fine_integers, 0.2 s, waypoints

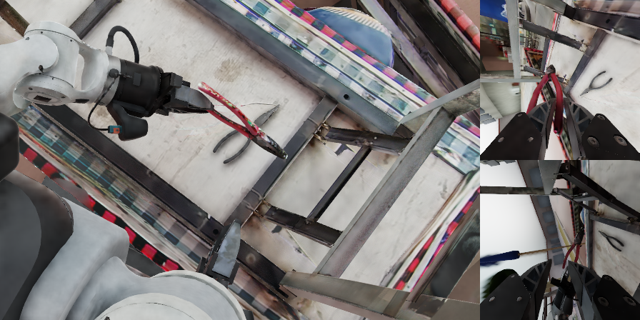R 150 -162 839, 99 11 -9, -11 23 -97, 28. L 315 -30 784, 33 -76 -57, -21 52 -82, 13. Camera 51 -234 1721, 22 11 -97, 47 -88 0
14980,-16186,83865,-11481,13077,-9087,2780,31478,-2999,78385,-5160,25664,-13482,1302

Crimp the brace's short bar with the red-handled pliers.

17927,-14584,84607,-10485,13709,-8503,2744,30872,-5563,79771,-3739,25376,-13285,0
